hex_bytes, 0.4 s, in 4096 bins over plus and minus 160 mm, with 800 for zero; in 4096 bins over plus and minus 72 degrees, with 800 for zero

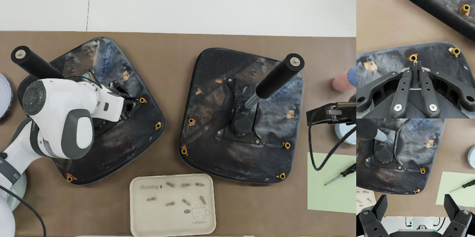R 361 530 75, 2 100 -5, 100 -2 1, 88. L -137 747 175, 41 89 19, 40 2 -92, 9. Camera 874, 1 99 15, 100 -1 0

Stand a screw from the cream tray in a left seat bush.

8008008008008008000007BC80386F7F9803805FFF
